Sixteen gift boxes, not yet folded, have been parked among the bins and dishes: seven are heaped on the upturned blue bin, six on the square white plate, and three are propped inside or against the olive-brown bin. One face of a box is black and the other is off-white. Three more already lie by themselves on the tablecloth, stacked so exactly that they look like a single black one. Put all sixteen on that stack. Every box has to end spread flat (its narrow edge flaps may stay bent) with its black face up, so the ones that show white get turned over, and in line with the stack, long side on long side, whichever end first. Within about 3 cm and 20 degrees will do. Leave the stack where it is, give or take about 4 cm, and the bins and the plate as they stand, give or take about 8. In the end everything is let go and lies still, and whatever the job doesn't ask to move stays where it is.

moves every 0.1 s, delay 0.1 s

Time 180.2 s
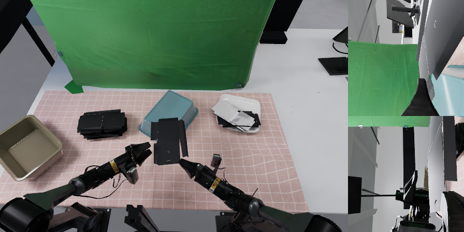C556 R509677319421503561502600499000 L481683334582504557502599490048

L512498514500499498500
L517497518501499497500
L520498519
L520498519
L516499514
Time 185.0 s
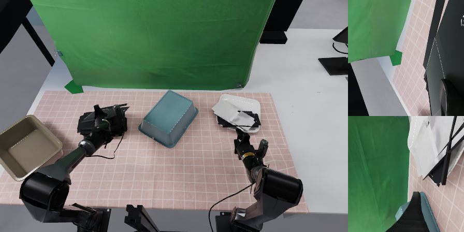C556 R584706365498537593502593463059 L417691380457552573524585453001

R550520513498509501500 L473501509504483510500
R537515509500507501500 L485500504502490507500
R526510506500504501500 L492500501501495504500
R513505503 L495500500500497503500
R507502502 L497501500500498502500
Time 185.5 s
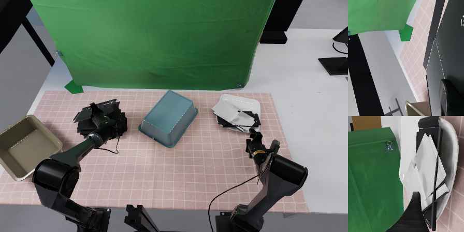C556 R598713368506539592497592461059 L411691382444546568524588460001

R502501500 L497501499500498502500
L497501499500498503500
L498501499
hold
hold
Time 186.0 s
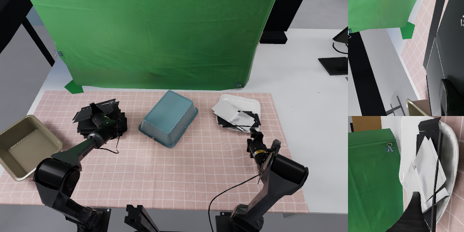C556 R599713368506539592497592461059 L411691382441545568523589461001

hold
hold
hold
R501502508 L500504499499500499500
R502504516501501500500 L500507499
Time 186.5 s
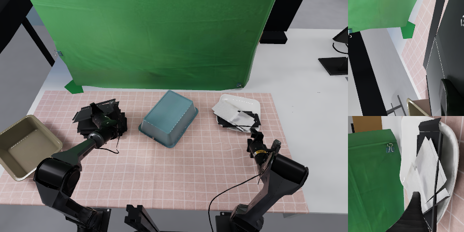C556 R599713369506539592497592462059 L411691382441545568523589461001

R503504526 L500514499498500498500
R502504532 L500520498498500498500
R502503531 L500520498498501498500
R502503526 L501518499498501498500
R501504521 L501513500498501497530
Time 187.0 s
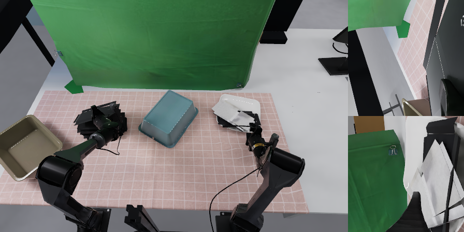C556 R600714379506536593497593464059 L411696382441546566524588460001

R501504519 L501510500498501497530
R500504516 L500517499494501494520
R500503514 L499526498490500491500
R500502509 L502527493486499489500
R500501505 L507523490485499487500
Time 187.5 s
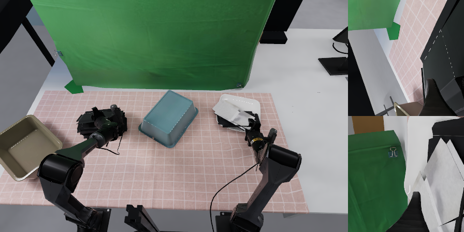C556 R601715386506537593497593463059 L411703381444555562529583452030

R500501502501501501483 L515510482488500489500
R499501501502501501483 L522499476492500491500
R499500501504501502471 L522491475496500494500
R499499501506501501479 L522488475499500497500
R498499499507501502475 L512491479500504498500
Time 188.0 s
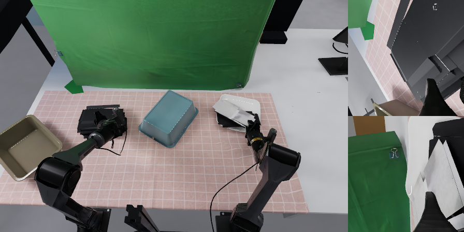C556 R601716386506534594495594466024 L418703373449567555537574444030

R498500498507501502483 L504494484502507497500
R498496497505501501486 L497491484506515495500
R499493495503501500495 L495487483510523493500
R500484490503501499500 L493480478515530494509
R500474486505501498500 L493476474518534495509
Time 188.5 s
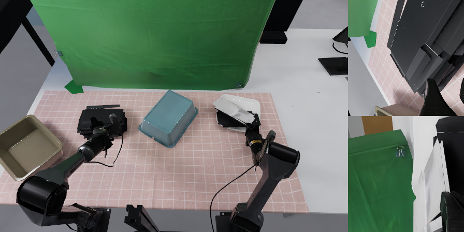C556 R600715385506529596492596472001 L416699365462565566532576444032

R501467484507500497500 L493472470522533500510
R500466484508500497500 L494469468525532504506
R499477489505500497500 L496470468525525507507
R498487494503499498500 L499472470523521511505
R498494498 L501477478518515510500
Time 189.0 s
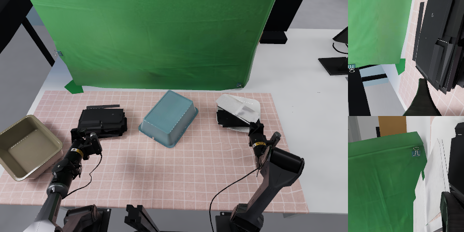C556 R601705380508521597494598479001 L409689353491541591513591460047

R498496498 L502482484513510508500
R498496499 L505489491508506504500
R498496499 L505494496505504502500
R499496499 L504496498503503501500
R499498499 L504496499502502500500
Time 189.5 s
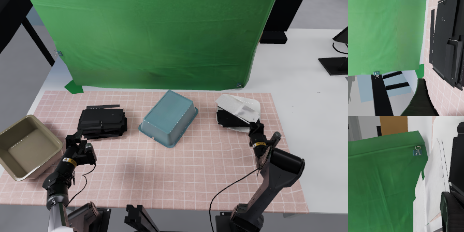C556 R601704380507521598495598480001 L408684348498529596501596471048

L504497499
L504497500
L503497500
L502498500
hold
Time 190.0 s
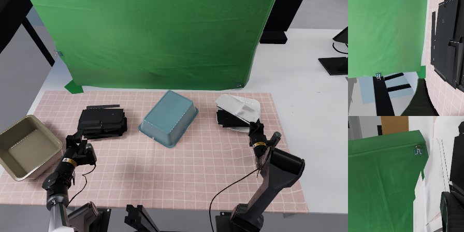C556 R600704380507520598496598480001 L409684348500528596501596472048

hold
hold
hold
L499503509499498495500
L498506518497496491500
L496512537491490484508
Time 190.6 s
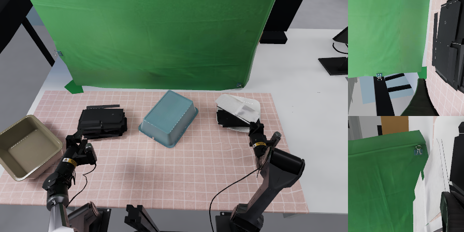C556 R600704380507520598496598480001 L410684350500527596505596473048

L492518553484484478508
L490522562481477475509
L489525564479472474505
L492527559480470477507
L494519542487476484505
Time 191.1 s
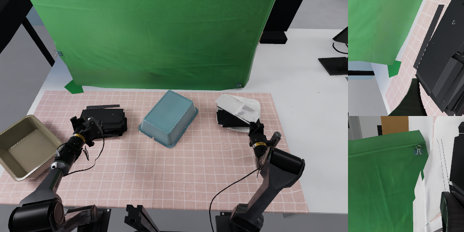C556 R600704380507520598496598480001 L408693374487553584546578458062

L494519544489472486500
L493520552489466484506
L493522561488460480506
L494525561487458473507
L496527559486458468505
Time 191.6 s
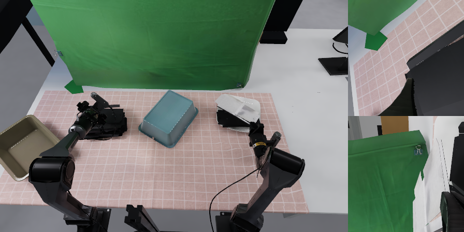C556 R600704380507520598496598480001 L406701397467571562580556478072

L498527556487464462507
L500527554488470459505
L499527544492481464500
L500528535495489470500
L501530520497496482500
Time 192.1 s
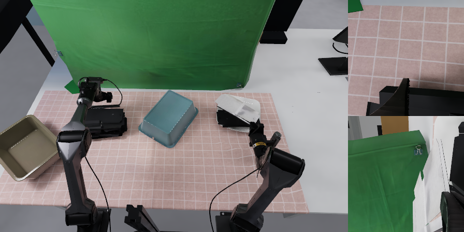C556 R600704380507520598496598480001 L407711419486590542599511511079

L502531510497499491500
L503523499498501497500
L503513495
L503504490
L503497487
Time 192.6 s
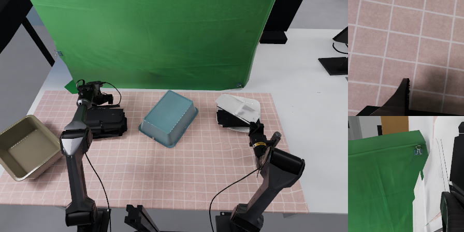C556 R600704380507520598496598480000 L407723420496593537599499515079

L503492486
L503492486
L503493487
L503494487
L502492493
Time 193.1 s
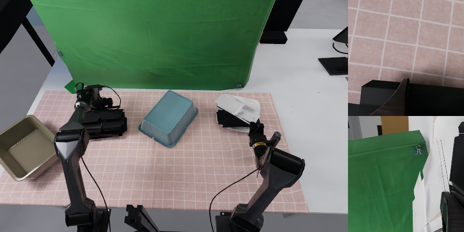C556 R600704380507520598496598480000 L408722413496593538599499515079

L502489498
L501477502
L501465502
L501462501
L501464499
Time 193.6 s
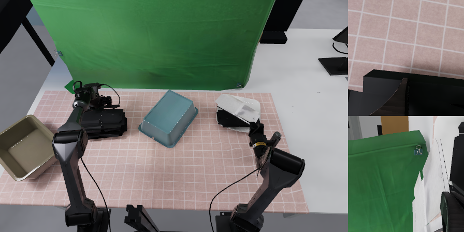C556 R600704380507520598496598480000 L408716413496592538599498514079

L506476494501500498500
L511485489502499495500
R495498498500501499500 L525488479505496487500
R489497495499502498500 L537488472508493480500
R476493488499503496500 L547485466512489476500
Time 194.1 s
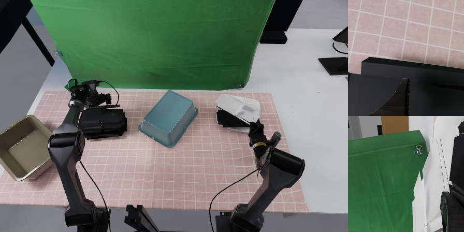C556 R599703379508520598497598480000 L415707406505591541597486518079

R465491484498503495500 L553482464515486474500
R455490478498503493500 L555481463516484475493
R450490475497502492500 L557481463516483476493
R447490472498501492500 L557481462515483478493
R447490472498499492500 L555481461514483480500
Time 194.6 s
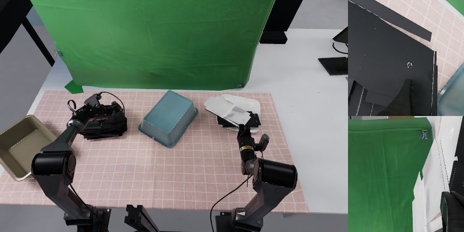C556 R579697371510519598507598480000 L436701389523576561580449533071

R447490471498497493500 L555482461513485481495
R447490472498495495500 L554482460512487481500
R447490471498494497500 L553482460512489480495
R446491471498492499500 L553482459512491478500
R446491471496491502500 L553483459511494477495
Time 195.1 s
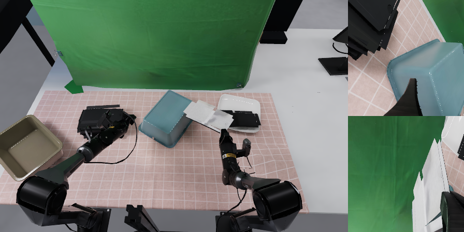C556 R555689359502516599517597484000 L458694371528558576554425537063

R445492471495490503500 L554482459511497476500
R443492471493490505500 L554481458509499479495
R442489473492490507500 L554481458507498480500
R445489475490491509500 L552483457505496481495
R449491476489492509500 L551485457503495483500
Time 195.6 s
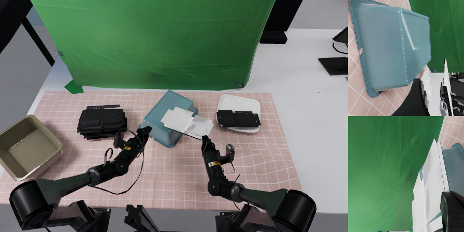C556 R534684349489520597514597481000 L479687354539541582529409531056

R460495481490494507500 L548488460501494486495
R470497486491495505500 L546488463500493488500
R481499492494497503500 L536489472500493491500
R488500495496497502500 L526492480500494494500
R491501497498497502500 L516496489500497497500
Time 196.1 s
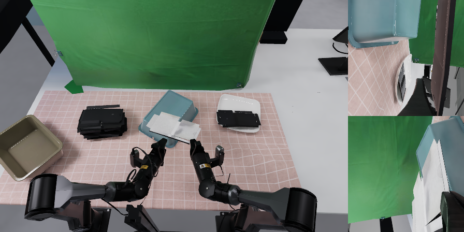C556 R523682344482528594508596473000 L496682338537533587508406533051

R492501498498497501500 L510497495
R492501498498498501500 L507498498
R492501498498498501500 L506498498
R494501498 L507498498
R496501499 L507498498
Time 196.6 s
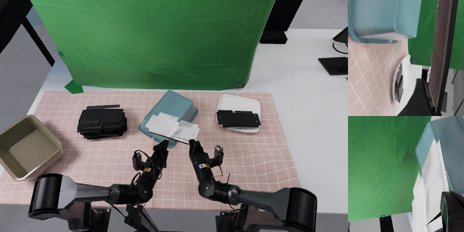C556 R521681343481529594507596472000 L497682337536533587506406533051

R497501499 L506498498
L504498499
L502499500
hold
hold
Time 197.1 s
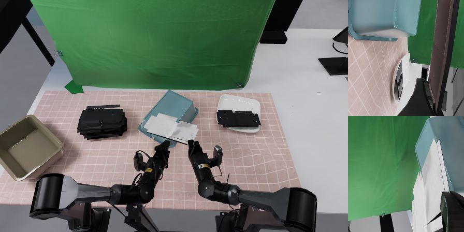C556 R520682343480529593507596472000 L498682337537533587506406533051

hold
hold
hold
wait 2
L490500502501502502500
L481501503501505503500
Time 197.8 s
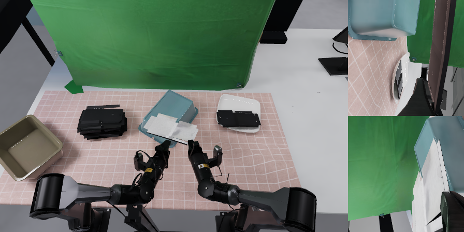C556 R520682343480530593508596471000 L498682337537532587507406532051

L461502507502509506500
L446502510502511507500
L437503511503510509500
L435503510504508510500
L437507515502503513500
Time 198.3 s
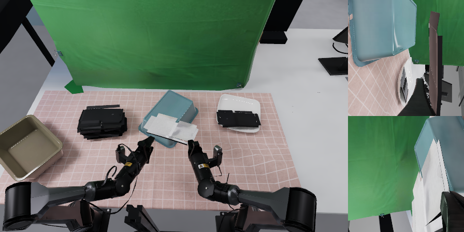C556 R520682343480530593508596471000 L479681342543532585517405527051

L440509521500499516500
L445513530496497520510
L448516537492496523510
L451515541489497524512
L452515544487499523508
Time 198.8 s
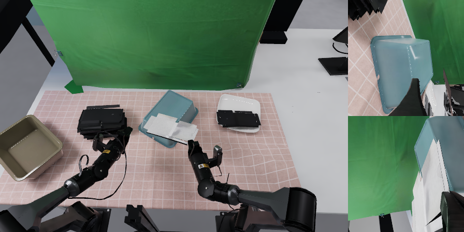C556 R520682343480530593508596471000 L452686358527545585542415532064

L452516544486502521511
L452516543485505519507
L454516544485510517508
L456517546485513516505
L463518550485518516500
